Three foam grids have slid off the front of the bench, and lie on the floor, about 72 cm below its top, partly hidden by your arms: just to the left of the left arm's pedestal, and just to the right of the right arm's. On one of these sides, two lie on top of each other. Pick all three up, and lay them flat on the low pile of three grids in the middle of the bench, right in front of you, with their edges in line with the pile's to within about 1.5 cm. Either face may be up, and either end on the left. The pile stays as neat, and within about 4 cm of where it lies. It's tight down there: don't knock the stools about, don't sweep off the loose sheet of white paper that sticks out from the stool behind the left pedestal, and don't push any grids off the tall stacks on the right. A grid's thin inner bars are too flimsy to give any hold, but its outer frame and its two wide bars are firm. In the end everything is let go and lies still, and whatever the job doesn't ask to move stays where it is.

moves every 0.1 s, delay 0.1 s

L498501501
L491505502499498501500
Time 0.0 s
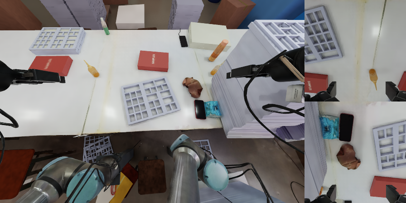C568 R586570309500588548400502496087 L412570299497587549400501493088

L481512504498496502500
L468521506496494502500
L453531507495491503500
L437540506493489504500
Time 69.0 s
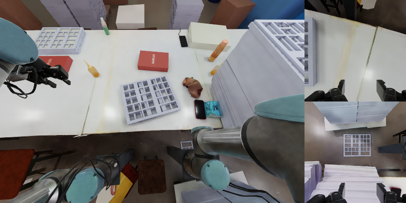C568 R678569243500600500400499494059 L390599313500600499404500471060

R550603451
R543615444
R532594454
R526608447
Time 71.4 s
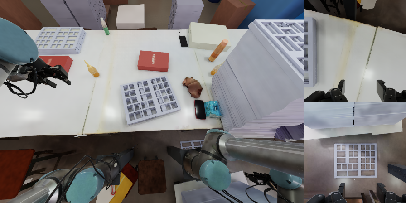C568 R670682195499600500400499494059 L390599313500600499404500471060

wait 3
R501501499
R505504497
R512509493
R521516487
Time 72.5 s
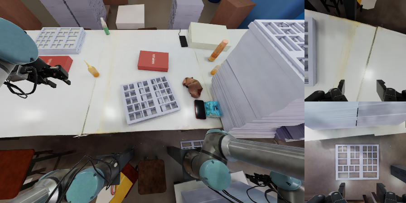C568 R676688191499600500400499494059 L390599313500600499404500471060

R552569469
R553582468
R552596469
R549610471
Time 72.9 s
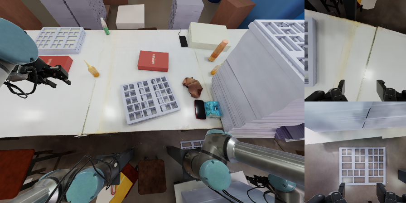C568 R689704184499600500400499494059 L390599313500600499404500471060

R543623475
R530598482
R523606486
R516615491
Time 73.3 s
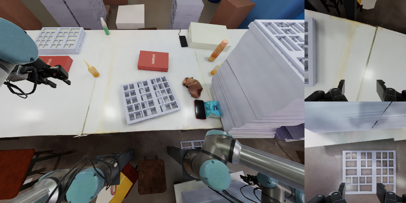C568 R699730178499600500400499494059 L390599313500600499404500471060

R509632495
R504607497
R496616502
R486623508
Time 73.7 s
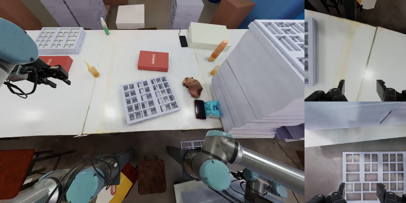C568 R702758176499600500400499494059 L390599313500600499404500471060

R476636514
R478609513
R469612519
R460613524
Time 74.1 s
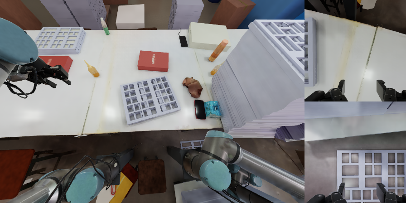C568 R698787178499600500400499494059 L390599313500600499404500471060

R450619530500499499500
R458594525
R452592529
R447588531
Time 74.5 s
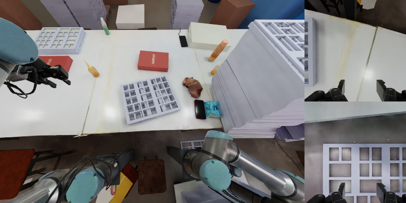C568 R688813184500600500400500494059 L390599313500600499404500471060

R441587535
R438583537
R440575536
R446563533
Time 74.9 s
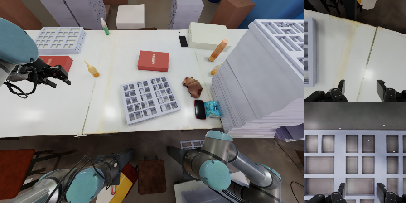C568 R675834192500600500400500493059 L390599313500600499404500471060

R455549527
R467535520
R479522513
R488512508
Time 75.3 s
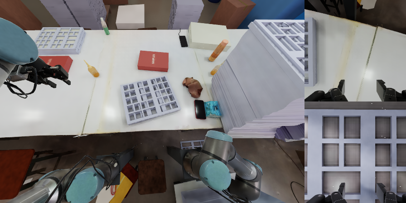C568 R663847199500600500400500493059 L390599313500600499404500471060

R494506504
R498503502
hold
hold
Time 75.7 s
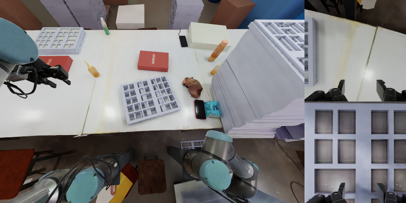C568 R661849200500600500400500493059 L390599313500600499404500471060

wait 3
R499503499
R498505499
R497506498
R496507498
R496508498
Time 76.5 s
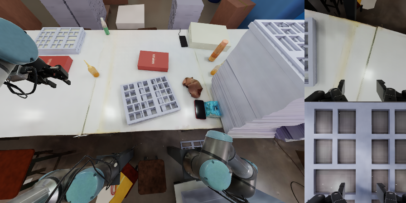C568 R661850200500600500400500493059 L390599313500600499404500471060

R496508498
R497508498
R497508497
R497507497
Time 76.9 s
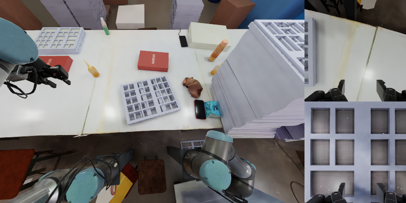C568 R660852199500600500400500493059 L390599313500600499404500471060

R497507498501500501500
R498505498
R498505499
R499504499
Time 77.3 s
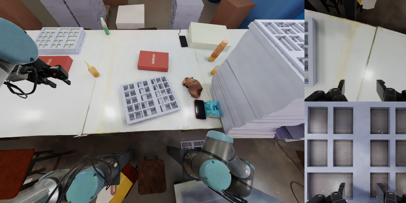C568 R660854199500600500400500493059 L390599313500600499404500471060

R499504499
R499504500
R499504500
R499504500
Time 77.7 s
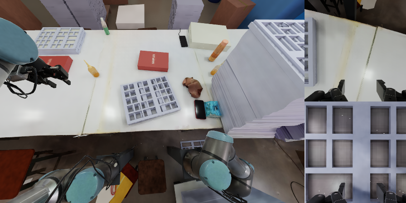C568 R660855199500600500400500493059 L390599313500600499404500471060

R499504500
R499504500
R500504500
R500504500
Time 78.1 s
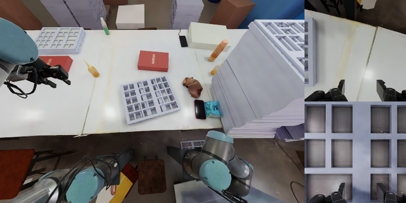C568 R660856199500600500400500493059 L390599313500600499404500471060

R500504500
R499504500
R499503500
R499502500500500500460
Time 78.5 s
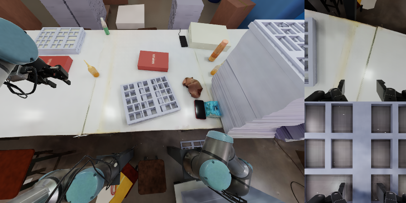C568 R660857199500600500400500493059 L390599313500600499404500471060

R499502500500500500460
R500501500500500500460
hold
R500500499500500500460
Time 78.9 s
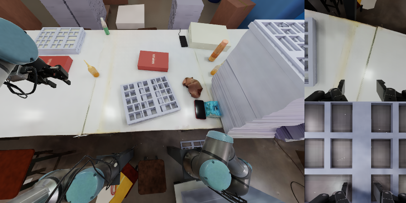C568 R659857199500600500400500493043 L390599313500600499404500471060

R500500499500500500464
R500500499500500500471
R500500500500500500471
R500500500500500500471
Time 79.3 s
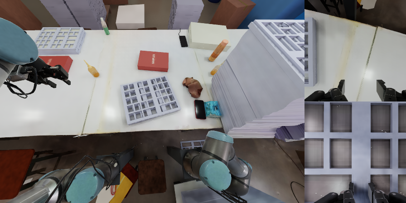C568 R660857199500600501400500493028 L390599313500600499404500471060

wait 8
R500496500
R500492500
R500478502
R502464502500499500490
R504445505499497500490
R504430509499495500490
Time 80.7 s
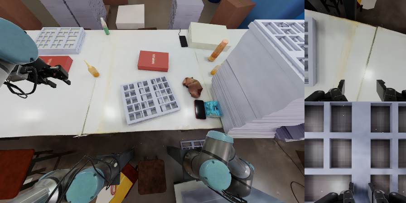C568 R659853200499600501400499493028 L390599313500600499404500471060

R505417512499494500490
R505409514499493499490
R504428511500494499490
R504425510500495499490
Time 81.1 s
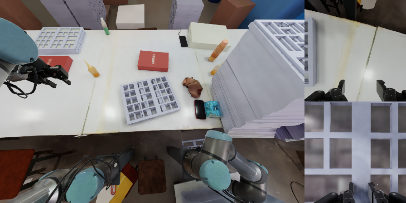C568 R660835202499600500401499489028 L390599313500600499404500471060

R505422508500496499490
R506414504
R507407500
R506427499
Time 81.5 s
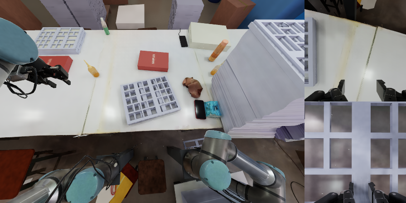C568 R660817204500600500401500485028 L390599313500600499404500471060

R507424495499501500490
R507422493499502500490
R508414490499503500490
R507431491
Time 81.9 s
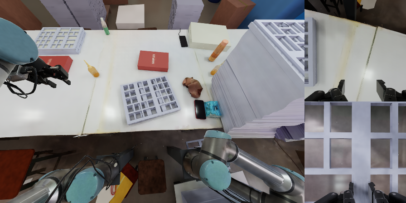C568 R662798204500600500401500485028 L390599313500600499404500471060

R506427489500503500490
R506423488500503500490
R506414486500503500490
R505431489
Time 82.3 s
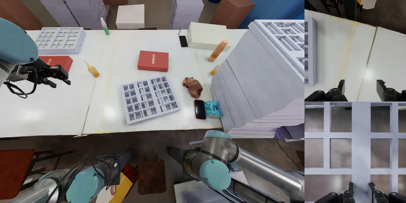C568 R663780201499600500401499488028 L390599313500600499404500471060

R504427487500503500490
R504424486
R504415484500503499490
R504408482
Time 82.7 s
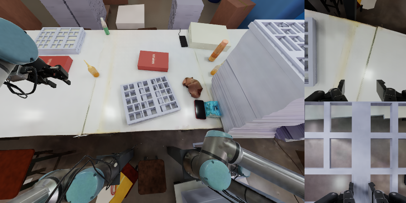C568 R664762198499600500400499490028 L390599313500600499404500471060

R503427486
R503425486500502500490
R503423486
R502415486500502500490
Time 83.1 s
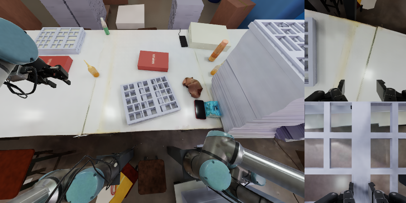C568 R665742194500600500400500492028 L390599313500600499404500471060

R501408486
R500427489
R498425491
R497422492
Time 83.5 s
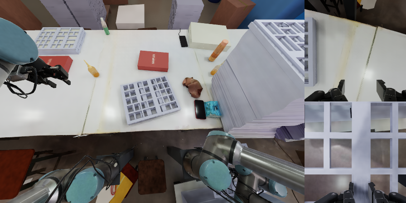C568 R666722191499600500400499493028 L390599313500600499404500471060

R496414492
R496407491
R496427493
R496425494
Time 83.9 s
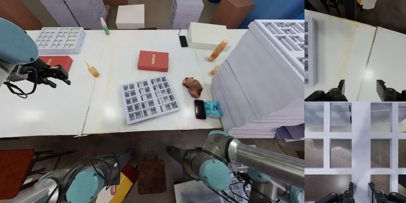C568 R665703189499600500400499493028 L390599313500600499404500471060

R495422494
R497414494
R498430495
R498426495
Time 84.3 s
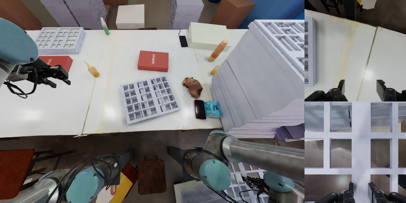C568 R664684188499600500400499493028 L390599313500600499404500471060

R499422497
R501413497
R501430498
R501425499
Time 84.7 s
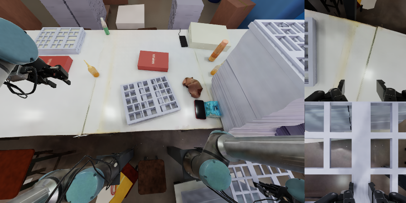C568 R664666187499600500400499493028 L390599313500600499404500471060

R501421499
R499413501
R497406502499501500490
R497426503
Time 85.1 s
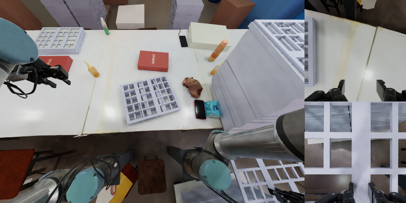C568 R664648187499600500400499493028 L390599313500600499404500471060

R492425505500502500490
R488423508500503500490
R484415510500503499490
R486432509500503499490
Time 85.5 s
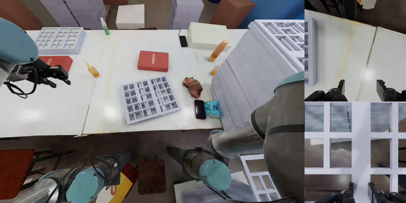C568 R663629188499600500400499495028 L390599313500600499404500471060

R484428510500503499490
R484425514500503499490
R483418518500503500490
R484412526499503500490
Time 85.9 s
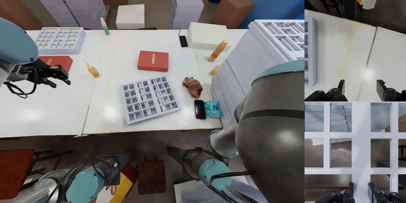C568 R659611190500600500400500497028 L390599313500600499404500471060

R488431522
R489431527
R490430533
R491424539
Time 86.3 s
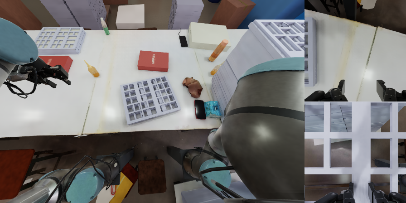C568 R656593196499600500400499499028 L390599313500600499404500471060

R492418546
R494436537
R494436539
R497436543
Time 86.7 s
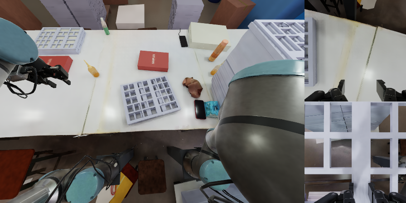C568 R655575205500600500400500500028 L390599313500600499404500471060

R500431550
R504428558500499500490
R504445546
R506445550500498500490
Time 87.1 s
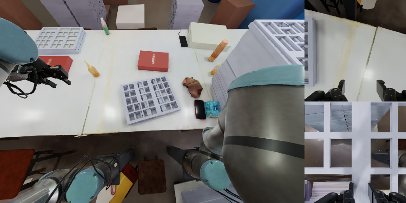C568 R655559217499600500400499499028 L390599313500600499404500471060

R507445553500497500490
R509439560500497500490
R510439561500497500490
R510441560500497499490
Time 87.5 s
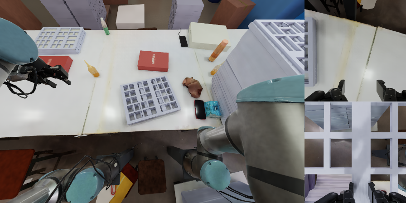C568 R657546229499600500400499497028 L390599313500600499404500471060

R508452549
R506462539
R503475526
R502485515
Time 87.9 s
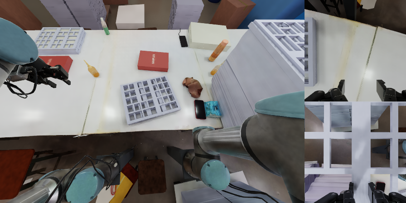C568 R659534242500600500400500495028 L390599313500600499404500471060

R501492508
R500496504
R500498502
hold
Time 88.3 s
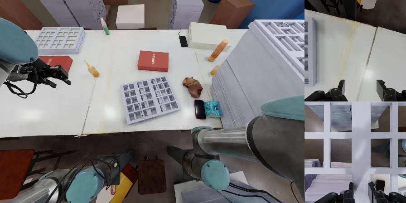C568 R659531244500600500400500495028 L390599313500600499404500471060

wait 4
R500500502500499500490
R498501510
R496502522
R493503536
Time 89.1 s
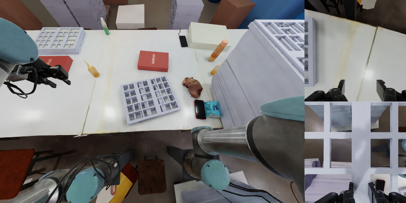C568 R659531245500600500400500495028 L390599313500600499404500471060

R488504552500498500490
R481506567
R473507580
R462508592500498500490
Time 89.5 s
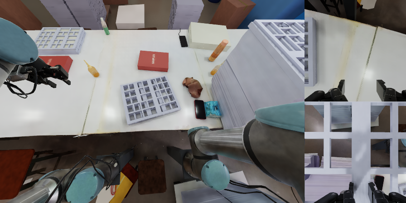C568 R656532257500600500400500494028 L390599313500600499404500471060

R450509601500497500490
R436510607500497500490
R422511610500497500490
R435509584
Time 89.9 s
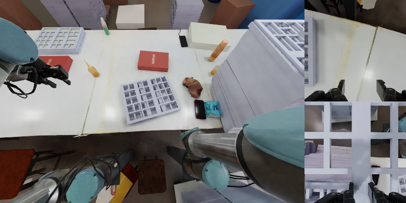C568 R646534280500600500400500491028 L390599313500600499404500471060

R424509582500498500490
R411510580500497500490
R393511582500497500490
R412509564
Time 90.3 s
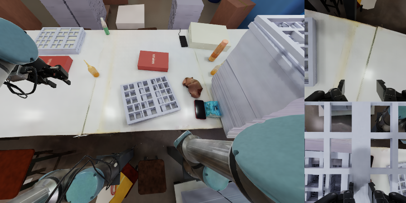C568 R627536302500600500401500489028 L390599313500600499404500471060

R400510560
R390510554500497500490
R374511550
R398509537
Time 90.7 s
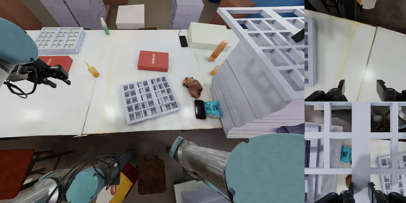C568 R603539318500600500401500487028 L390599313500600499404500471060

R392510530500498500490
R390510522500498500490
R384510516
R382510509501498500490
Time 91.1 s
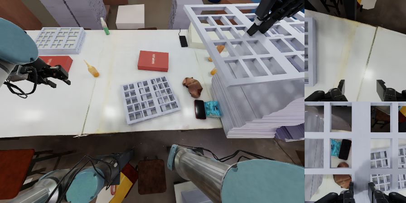C568 R576541326500600499401500485028 L390599313500600499404500471060

R389510503
R402509498501498500490
R420508495
R442506494
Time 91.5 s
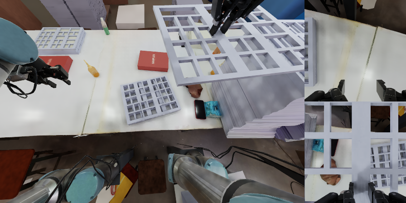C568 R549543328500600500401500484028 L390599313500600499404500471060

R463504496
R479503497
R490502499
R495501500
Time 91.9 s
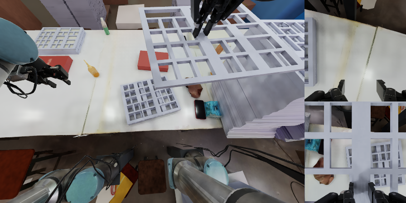C568 R538544326500600500401500483028 L390599313500600499404500471060

R498501500
hold
hold
hold
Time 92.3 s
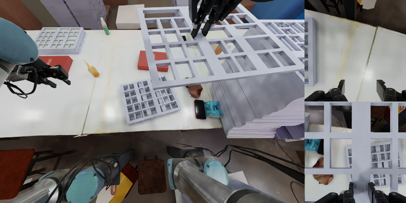C568 R537544326500600500401500483028 L390599313500600499404500471060

hold
R498505503
R493517512499499500490
R483537524
R471562537499497500490
R458589546499497501490
R446615550498496501490
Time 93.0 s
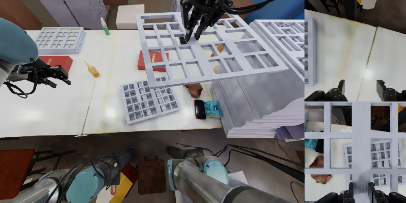C568 R534552332500600500402500482028 L390599313500600499404500471060

R455595538499497501490
R448612533498496501490
R441627523498496501490
R452604516498497501490
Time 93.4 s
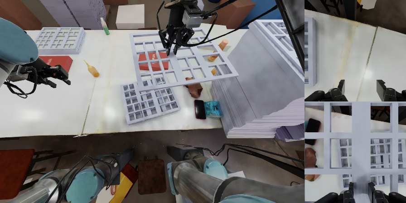C568 R522577342499600498402499479028 L390599313500600499404500471060

R445621506498496501490
R442632494498496501490
R454607491499497500490
R451617480499496500490
